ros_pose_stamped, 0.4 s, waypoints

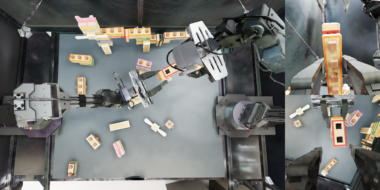R 145 -137 355, -10 34 -93, 91 41 5, 48. L 139 -86 232, 36 -77 52, -90 -43 -2, 31. Camera 0 0 850, 11 -2 -99, 0 -100 2
right_pose: {position: {x: 0.1455, y: -0.1368, z: 0.3555}, orientation: {x: -0.528, y: -0.829, z: -0.119, w: 0.138}}
right_gripper: {position: 0.0480}
left_pose: {position: {x: 0.1387, y: -0.0855, z: 0.2323}, orientation: {x: 0.409, y: -0.266, z: 0.740, w: 0.462}}
left_gripper: {position: 0.0314}

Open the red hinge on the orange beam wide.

right_pose: {position: {x: 0.1449, y: -0.1500, z: 0.3738}, orientation: {x: -0.531, y: -0.823, z: -0.146, w: 0.139}}
right_gripper: {position: 0.0489}
left_gripper: {position: 0.0000}
